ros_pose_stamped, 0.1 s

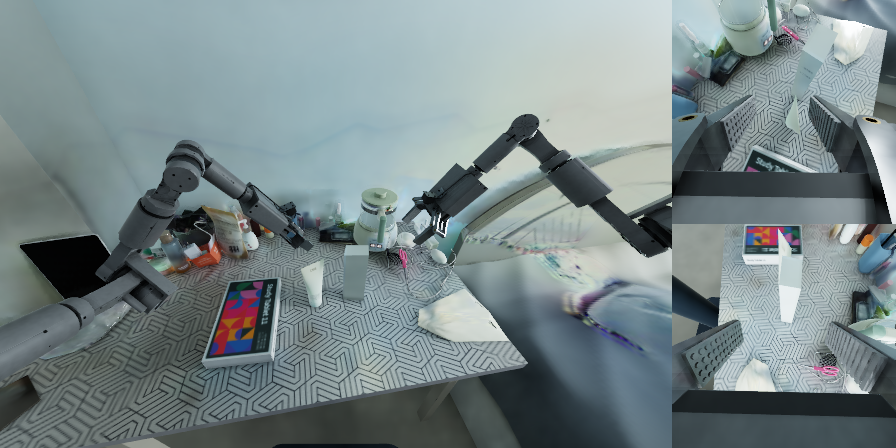R 541 -200 275, -3 57 -82, 100 7 2, 81. L 536 86 254, 28 -51 -81, -88 -47 -1, 57. Base. Camera 55 0 650, 81 0 -58, 0 -100 0
right_pose: {position: {x: 0.5410, y: -0.2002, z: 0.2752}, orientation: {x: -0.648, y: -0.699, z: -0.211, w: 0.216}}
right_gripper: {position: 0.0806}
left_pose: {position: {x: 0.5364, y: 0.0864, z: 0.2536}, orientation: {x: 0.815, y: -0.492, z: 0.263, w: 0.155}}
left_gripper: {position: 0.0569}
base: {forward: 0.0000, left: 0.0000, turn_left: 0.000}

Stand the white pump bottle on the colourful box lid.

right_pose: {position: {x: 0.5411, y: -0.2001, z: 0.2755}, orientation: {x: -0.648, y: -0.699, z: -0.211, w: 0.215}}
left_pose: {position: {x: 0.5366, y: 0.0862, z: 0.2538}, orientation: {x: 0.815, y: -0.492, z: 0.264, w: 0.155}}
left_gripper: {position: 0.0595}
base: {forward: 0.0085, left: -0.0026, turn_left: -0.011}
